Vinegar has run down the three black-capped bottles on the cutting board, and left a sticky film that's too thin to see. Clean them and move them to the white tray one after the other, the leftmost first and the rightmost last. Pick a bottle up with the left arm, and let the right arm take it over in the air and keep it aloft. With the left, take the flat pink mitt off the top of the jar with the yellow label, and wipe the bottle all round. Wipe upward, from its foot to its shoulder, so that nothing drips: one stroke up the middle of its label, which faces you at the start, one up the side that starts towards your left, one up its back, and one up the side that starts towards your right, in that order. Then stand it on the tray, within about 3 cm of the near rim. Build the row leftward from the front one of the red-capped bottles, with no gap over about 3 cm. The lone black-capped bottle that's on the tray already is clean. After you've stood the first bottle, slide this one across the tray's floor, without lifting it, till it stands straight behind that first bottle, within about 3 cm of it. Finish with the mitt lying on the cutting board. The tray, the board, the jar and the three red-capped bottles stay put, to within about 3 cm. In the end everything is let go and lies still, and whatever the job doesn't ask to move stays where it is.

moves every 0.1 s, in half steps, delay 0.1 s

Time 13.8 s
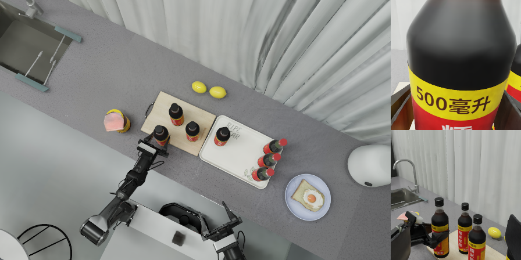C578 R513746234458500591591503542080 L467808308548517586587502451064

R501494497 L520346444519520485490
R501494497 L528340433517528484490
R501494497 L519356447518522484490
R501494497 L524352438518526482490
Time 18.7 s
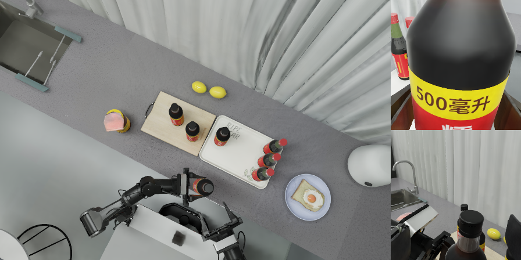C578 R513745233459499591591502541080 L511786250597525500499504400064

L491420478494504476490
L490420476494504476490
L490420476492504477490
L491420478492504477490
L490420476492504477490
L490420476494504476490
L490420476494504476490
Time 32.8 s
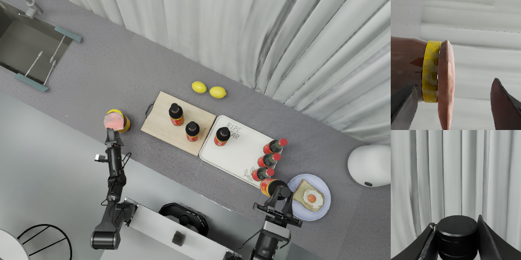C578 R567713249535485592594501465030 L409809316482500598500400500062

L507538521490504507495
L509538513489506506500
L506538508490504507460
L501538506489504510460
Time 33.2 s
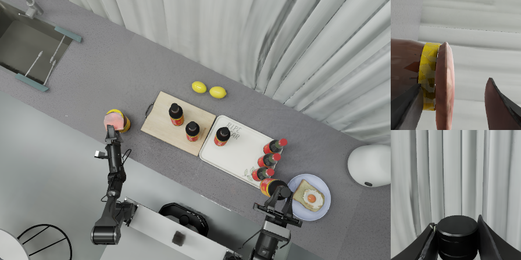C578 R567713249535485592594501465030 L409809319482499598500400499039

L503534505489504510461
L506528503490504507480
L513510500490506507491
L520494496489506508491
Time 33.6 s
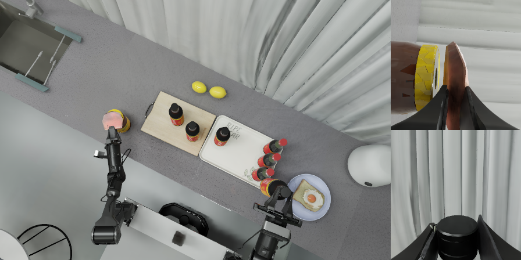C578 R567713249535485592594501465030 L408808319482499598501400499010

L546488489493514513491
L567494485496520518491
L569506486497520520491
L576510485497522524491
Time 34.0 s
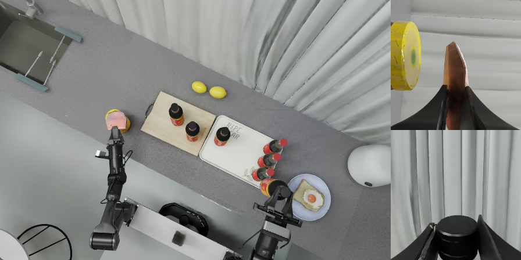C578 R567713249535485592594501465030 L417801317490496599505400496010

L582512484500522525491
L587512481500524525491
L566518488499518523491
L563518487501518524491
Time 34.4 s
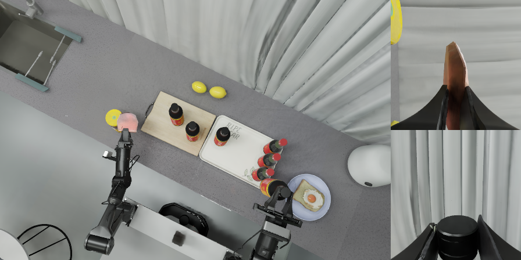C578 R567713249535484592594501465030 L429797314503492600512401492010

L572514482502520526491
L585512478504524529491
L566516483502518526491
L567514485504516525491
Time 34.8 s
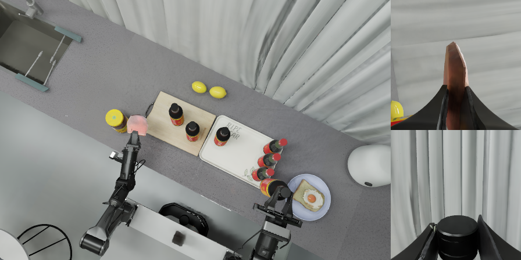C578 R567713249535484592594501465030 L439795310513489599518402487010

L576510481508518528491
L587508477510522531491
L568514482506516529491
L569516482506516529491
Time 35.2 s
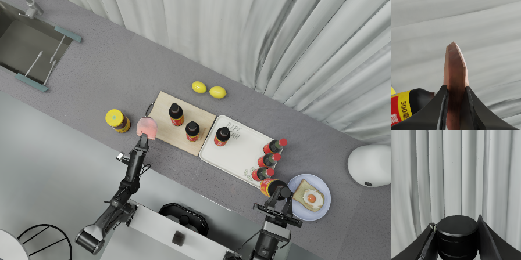C578 R567713249535484592594501465030 L451791306525484595524405478010

L579518479508518532491
L591516475510520536491
L575522483508516532491
L577526484509516534491
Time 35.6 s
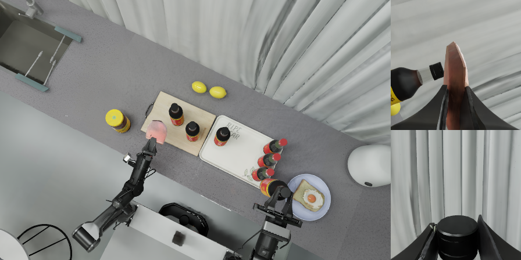C578 R567713249535484592594501465030 L462787301535480592529409469010

L585526480510516536491
L597522474513518538491
L577526480511514533491
L579528479513512534491
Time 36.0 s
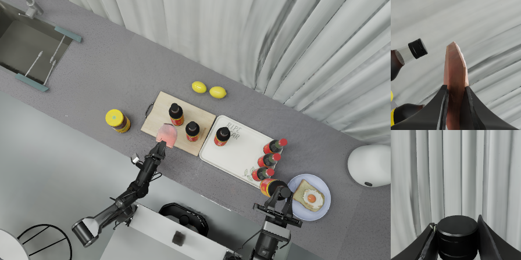C578 R567713249535484592594501465030 L472785297544478587534415461010

L587528472515514537491
L598524467519516540491
L579528474514512535491
L581528473516512535491
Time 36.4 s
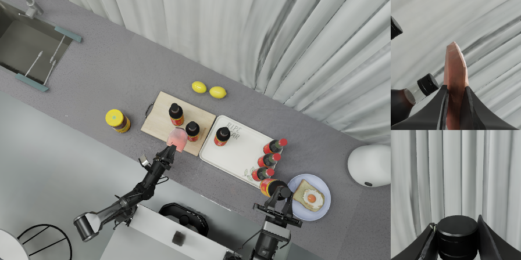C578 R567713249535484592594501465030 L483783292551476582540421453010

L587526468520512537491
L598524462525512539491
L579528470520510534491
L580528467522508534491
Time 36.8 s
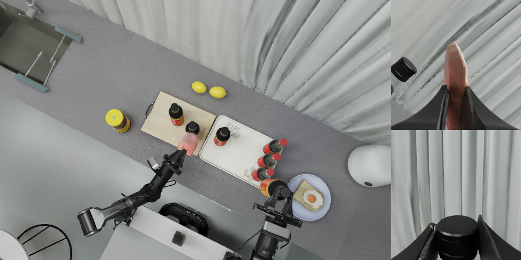C578 R567713249535484592594501465030 L494781288557475578545430444010

L586526462523510535491
L597522456529510537491
L576526464524508533491
L578526463526506532491
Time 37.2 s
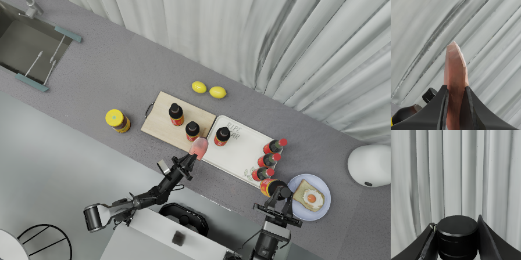C578 R567713249535484592594501465030 L504780283562474574550440437010

L584524458528506533491
L596520451532506535491
L574524461525506530491
L574522461527504529491
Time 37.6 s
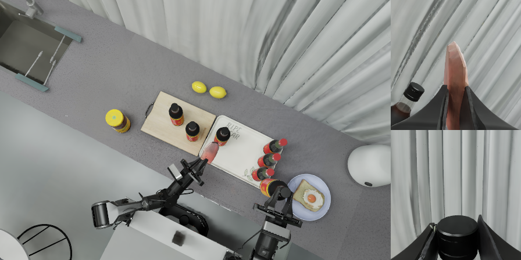C578 R567713249535484592594501465030 L515779278565473571555452431010

L580520455529504530491
L593516449535504531491
L571520458528504528491
L570518456529502525491
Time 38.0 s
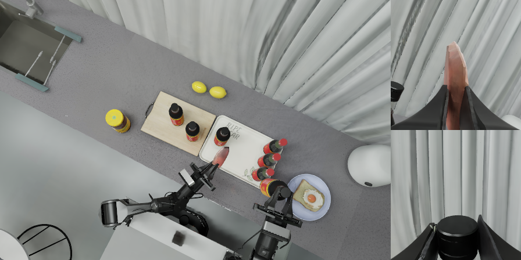C578 R567713249535484592594501465030 L524778274566472569558462428010

L577514453532500526491
L584510449536500526491
L569514455531502524491
L559514458529502521491
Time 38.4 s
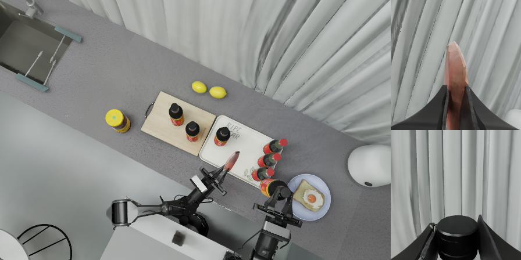C578 R567713249535484592594501465030 L536778269567469568563476427010

L554512460527502517491
L549508461527502517491
L546508462524502516491
L540508465522504516491
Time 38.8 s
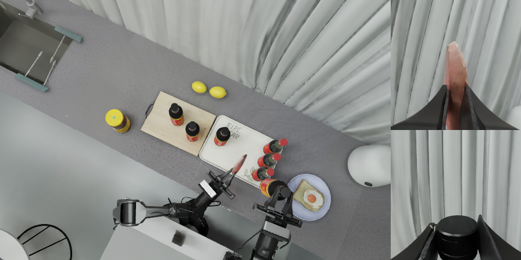C578 R567713249535484592594501465030 L542778266566467568567483427010

L534506466522504516491
L531506468521506514491
L529506469521506514491
L529506469521506514491
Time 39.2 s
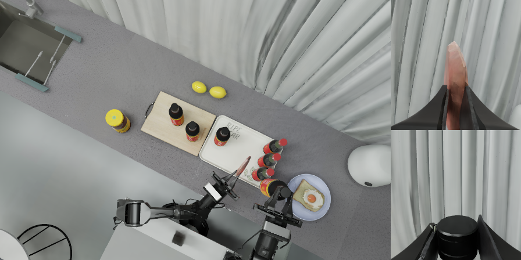C578 R567713249535484592594501465030 L545778265565467568568487428010

L529504469521506514491
L525504471520506512491
L519504472519508510491
L516504474516508510491
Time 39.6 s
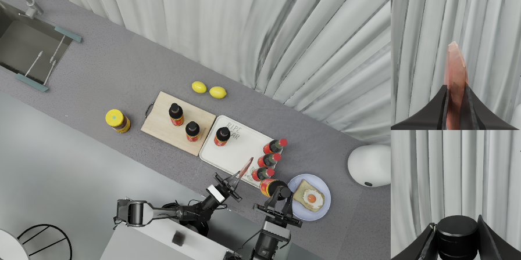C578 R567713249535484592594501465030 L547778264565466568569489429010

L514504475516508510491
L514504475516510510491
L514504475516510510491
L514504475516510510491
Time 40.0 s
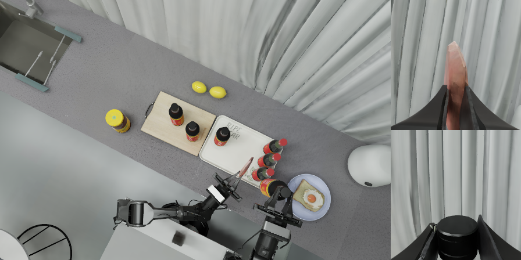C578 R567713249535484592594501465030 L547778264565466568570489429010

L516504474517508511491
L514504475517508511491
L514504475517510511491
L514504475516510510491
L514504475515510510491
L514504475515510512491
R503514514495500503490 L521518462518510513491
R503528528491500505490 L525530448521512514491
R505538536488500507490 L534534435522514516491
R507546544484500508490 L540536429522514516491
R507540539486500507490 L550520424523514513491
R504530529489500506490 L557502420522512511491
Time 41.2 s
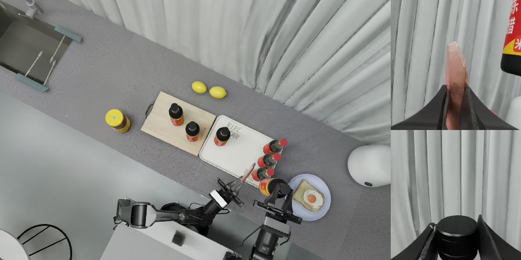C578 R569718253536490593593501464030 L551784257567467566568493427010

R500520518495498503490 L551474426526510507491
R497512508 L542458435530506505491
R497512504 L526436455538504500491
R495508498 L516418467546500496491
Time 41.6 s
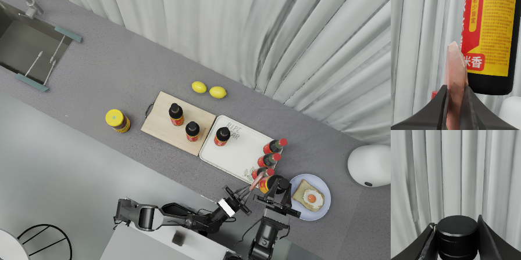C578 R569722256536494593593499464030 L558779251566462565569496428010

R495502494 L511426469544502497491
R495502494505498504490 L509420470547502500491
R495504496505498504490 L512414471549500499491
R495504496 L514420470548500502491
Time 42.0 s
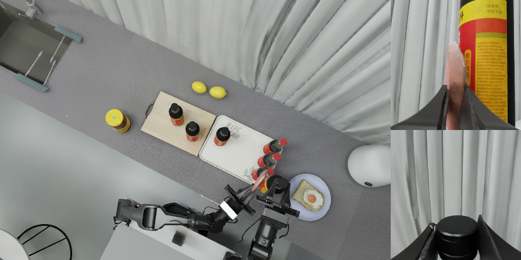C578 R569723255536494593593500464030 L557766252559448561572501431010

R496506497 L514420470548500502491
R495506496 L513422473549498503491
R495502496 L502440490544500506491
R495498494 L488458504537502510491
